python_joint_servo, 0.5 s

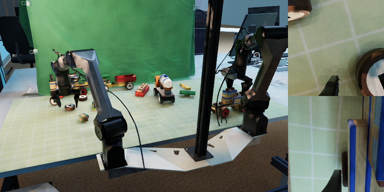R joints -20 69 -43 2 68 -117, 174 -354 111, 0 -1 -100, 99 11 0, 83. L joints 19 126 -99 -12 56 42, 472 426 32, 25 -8 -97, -29 -96 0, 77. Camera -689 424 499, 88 -31 -36, -33 -94 0
right.servo_j([-0.342, 1.207, -0.757, 0.029, 1.179, -2.038])
right.gripper.move(0.083)
left.servo_j([0.338, 2.195, -1.732, -0.203, 0.980, 0.726])
left.gripper.move(0.077)

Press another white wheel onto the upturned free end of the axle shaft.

left.servo_j([0.326, 2.217, -1.713, -0.208, 0.933, 0.736])
left.gripper.move(0.078)
